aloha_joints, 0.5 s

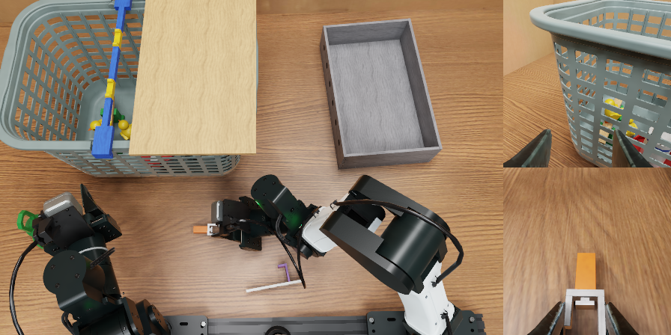R joints 50 120 41 42 -34 -23, 205 135 12, 0 87 -50, 100 0 -1, 24. L joints 26 11 13 -12 1 0, 221 352 225, 90 41 -17, 42 -91 2, 38. Camera 21 35 895, 34 3 -94, -2 -100 -4
[0.451, 0.193, 0.235, -0.203, 0.015, 0.005, 0.40, 0.871, 2.103, 0.713, 0.741, -0.599, -0.402, 0.26]

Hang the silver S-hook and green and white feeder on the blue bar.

[0.451, 0.193, 0.235, -0.203, 0.015, 0.005, 0.41, 0.870, 2.090, 0.696, 0.748, -0.592, -0.397, 0.00]
